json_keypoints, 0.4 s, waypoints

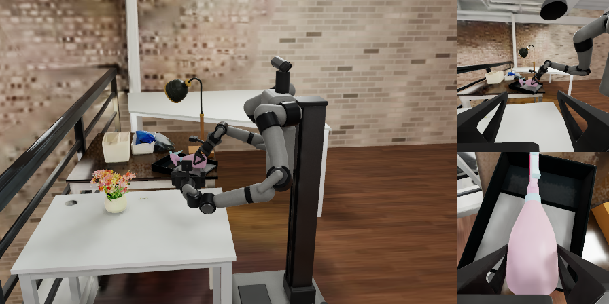R 382 -437 46, 56 -20 -81, -33 -95 1, 74. L 437 100 212, -9 -97 22, -100 10 0, 89. Base. Camera 470 1733 887, -11 -93 -34, -99 12 0
{"right": {"points": [314.7, -412.7, 143.1, 397.0, -392.3, 46.0, 366.4, -480.9, 46.9]}, "left": {"points": [448.4, 216.6, 184.7, 382.7, 105.4, 211.4, 491.6, 94.9, 211.7]}, "base": [0.0, 0.0, 0.000]}

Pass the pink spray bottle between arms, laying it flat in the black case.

{"right": {"points": [314.2, -414.1, 130.5, 394.4, -399.9, 33.9, 368.7, -474.7, 33.9]}, "left": {"points": [448.4, 216.6, 184.7, 382.5, 105.5, 211.5, 491.8, 95.0, 211.7]}, "base": [0.0, -0.2, 0.000]}
